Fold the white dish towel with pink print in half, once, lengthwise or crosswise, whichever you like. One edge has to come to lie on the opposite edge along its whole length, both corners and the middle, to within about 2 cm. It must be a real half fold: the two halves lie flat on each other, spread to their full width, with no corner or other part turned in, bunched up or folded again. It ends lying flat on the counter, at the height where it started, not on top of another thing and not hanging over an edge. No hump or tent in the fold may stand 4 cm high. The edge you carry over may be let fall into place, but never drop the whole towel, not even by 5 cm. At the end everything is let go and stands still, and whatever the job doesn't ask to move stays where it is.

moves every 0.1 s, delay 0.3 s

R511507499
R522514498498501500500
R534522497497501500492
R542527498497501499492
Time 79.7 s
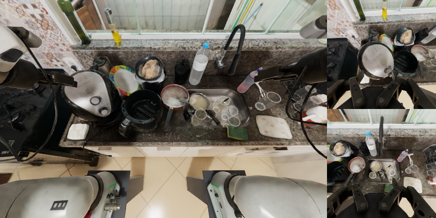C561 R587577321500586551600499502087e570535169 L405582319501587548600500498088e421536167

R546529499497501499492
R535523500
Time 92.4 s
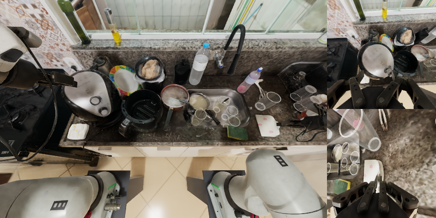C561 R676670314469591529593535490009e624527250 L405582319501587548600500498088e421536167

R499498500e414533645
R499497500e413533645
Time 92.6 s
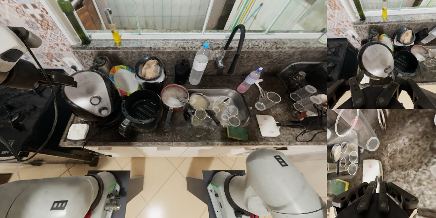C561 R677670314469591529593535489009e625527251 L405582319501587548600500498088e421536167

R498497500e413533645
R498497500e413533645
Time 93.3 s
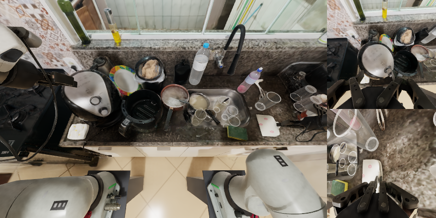C561 R677671314470591529593535489009e625528251 L405582319501587548600500498088e421536167

R499498499e414533644
R499498498e414533644
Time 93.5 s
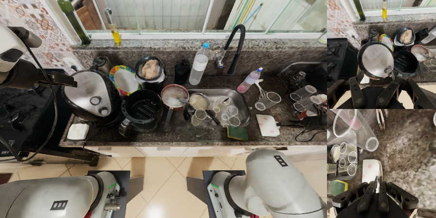C561 R677671315470591529593535489009e625528251 L405582319501587548600500498088e421536167

R498499498e415534644
R498499498e415534644
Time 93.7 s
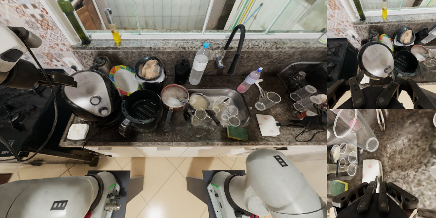C561 R677670315470591529593535489009e625527251 L405582319501587548600500498088e421536167

R498500498e415534644
R498500498e415534644
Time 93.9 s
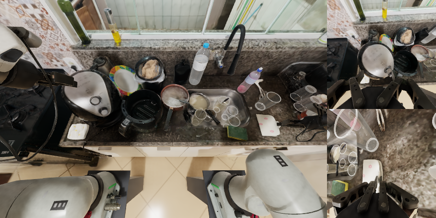C561 R678670315470591529593534489009e625527251 L405582319501587548600500498088e421536167

R498500498e416534644
R499500498e416535644
Re416535644
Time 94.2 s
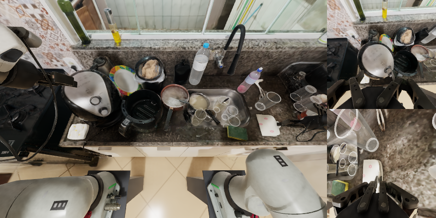C561 R677670315470591529593534489009e625527251 L405582319501587548600500498088e421536167

Re416535644
Re417535645
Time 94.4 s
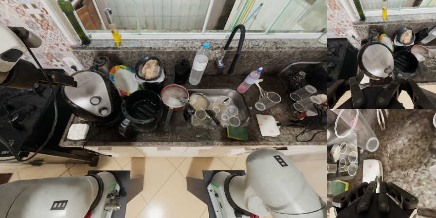C561 R677670315470591529593534489009e625527251 L405582319501587548600500498088e421536167

Re417535645
Re417535645
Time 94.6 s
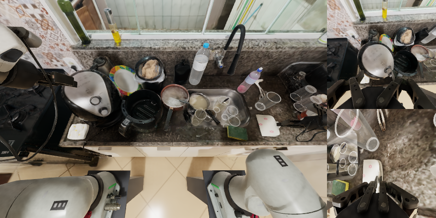C561 R677670314470591529593534488009e625527251 L405582319501587548600500498088e421536167

R500500500501500500521
R500499500501500500521
R500497501501500500521
R500495501501500500510e504500486
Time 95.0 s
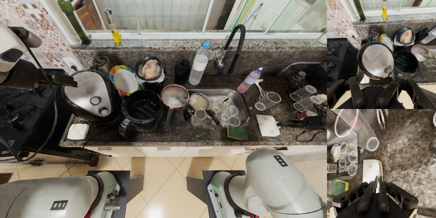C561 R677670314470591529593534488009e624527251 L405582319501587548600500498088e421536167

R499482501500500497500e494490481
R499470501500500494500
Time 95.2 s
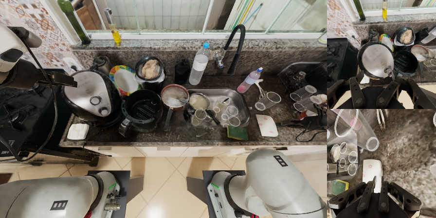C561 R677670314470591529593534488030e624527251 L405582319501587548600500498088e421536167

R495449501500501488500
R489432501499501484500
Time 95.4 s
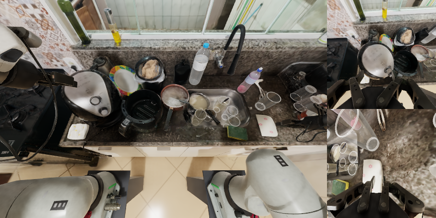C561 R677669314470591528593534489030e624526249 L405582319501587548600500498088e421536167

R483432501498501484500e429457485
R479437500498501485500e428462487
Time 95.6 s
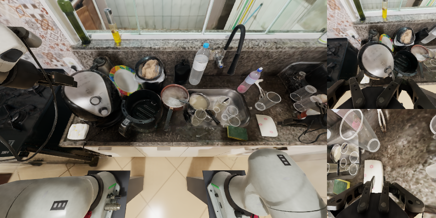C561 R678664315473592529594531489030e621523247 L405582319501587548600500498088e421536167

R484460496499501490500
R493483492499501494500
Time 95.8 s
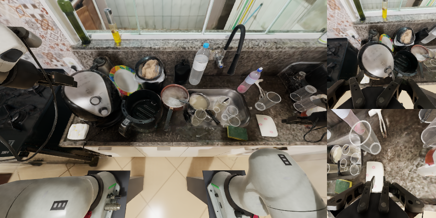C561 R676654316481594528597523489030e613518245 L405582319501587548600500498088e421536167

R499498494500501497500
R503504500
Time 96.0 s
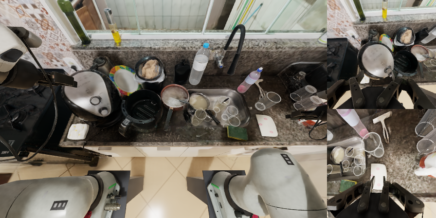C561 R673644317487595527598517489030e603513244 L405582319501587548600500498088e421536167

R504505504
R504503506
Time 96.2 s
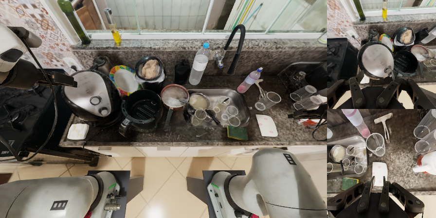C561 R672643314489596526598514489030e599511243 L405582319501587548600500498088e421536167

R503503507
R502503507
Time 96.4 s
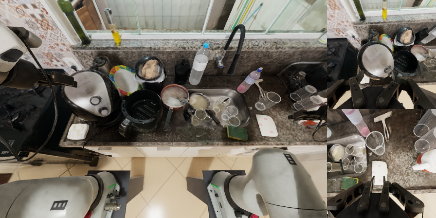C561 R672643313490596526598514488030e598511243 L405582319501587548600500498088e421536167

R502503506
R502502505
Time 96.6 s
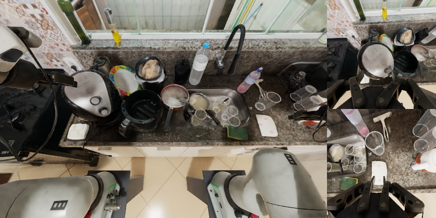C561 R672643314490596526598513488030e599511243 L405582319501587548600500498088e421536167

R502501504
R502499503
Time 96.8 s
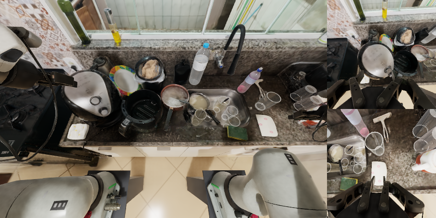C561 R672644314490596526598513488030e599511243 L405582319501587548600500498088e421536167

R502498503
R501498501
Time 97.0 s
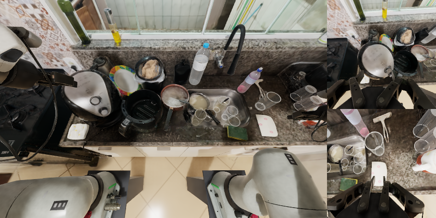C561 R672644314490596527598514488030e600511243 L405582319501587548600500498088e421536167

hold
hold
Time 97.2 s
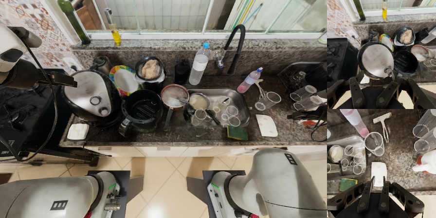C561 R673644315490596527598514488030e600511243 L405582319501587548600500498088e421536167

hold
hold
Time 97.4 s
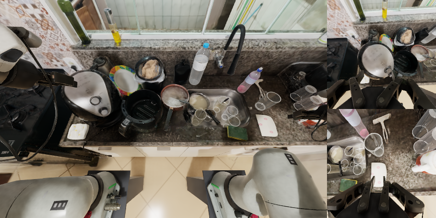C561 R673644315490596528598514488030e601511243 L405582319501587548600500498088e421536167

hold
hold
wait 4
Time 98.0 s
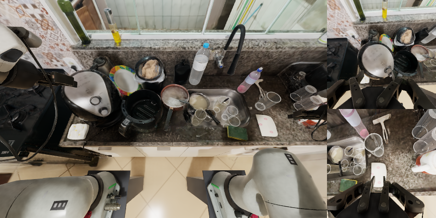C561 R673644315490596528598514488030e601511243 L405582319501587548600500498088e421536167

hold
hold
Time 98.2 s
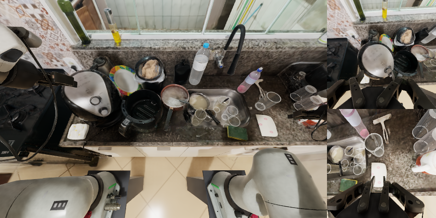C561 R673644315490596528598514488030e601511243 L405582319501587548600500498088e421536167

hold
hold
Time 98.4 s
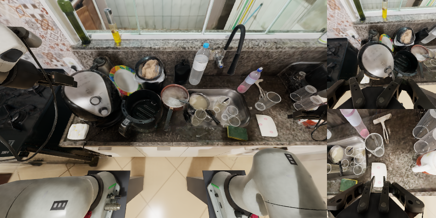C561 R673644315489595528598514488030e601511243 L405582319501587548600500498088e421536167

hold
hold
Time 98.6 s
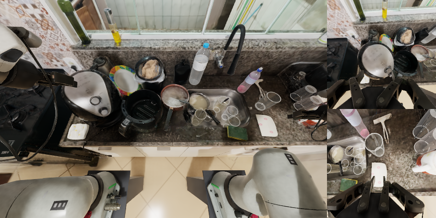C561 R673644315489595528598514488030e601511243 L405582319501587548600500498088e421536167

hold
hold
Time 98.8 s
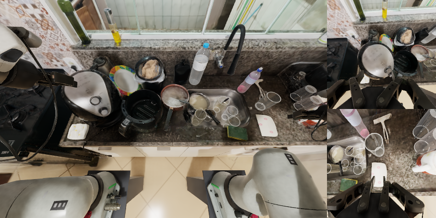C561 R673644315489595528598514488030e601511243 L405582319501587548600500498088e421536167

hold
hold
